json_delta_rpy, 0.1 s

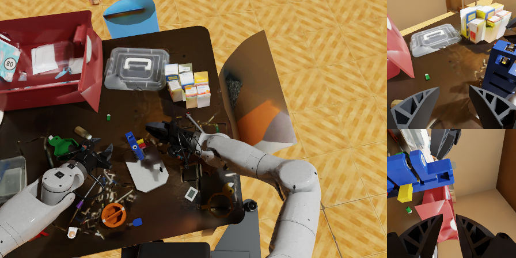R 492 130 185, 32 95 0, 22 -7 97, 19. L 427 288 184, 75 -25 -62, -40 -91 -11, 51. Camera 69 -40 1194, 38 2 -92, 1 -100 -1

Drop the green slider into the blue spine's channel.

{"left": {"position": {"x": 16.8, "y": 8.5, "z": -19.2}, "rotation": {"roll": -1.1, "pitch": 1.5, "yaw": 3.2}, "grip": 0.57}}
